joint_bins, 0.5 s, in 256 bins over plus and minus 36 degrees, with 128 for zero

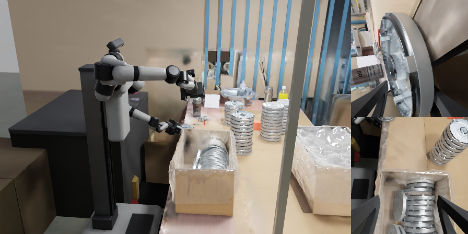R joints -68 81 -55 -115 44 6 -63, 422 -161 429, 13 70 -70, 98 -1 17, 69. L joints 46 41 9 -124 -43 44 4, 300 436 14, 66 60 -45, -33 -30 -90, 48. Camera 467 -1694 889, -9 94 -34, 100 9 0

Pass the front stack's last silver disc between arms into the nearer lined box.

128 128 128 128 128 128 128 199 140 136 149 94 121 142 98 0
